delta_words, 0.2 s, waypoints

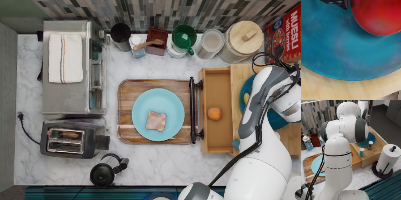R 460 929 85, 0 100 0, -94 0 35, 88. Camera 1088, -1 100 5, 100 1 0

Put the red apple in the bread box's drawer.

R right 0 tipaway 0 close 39
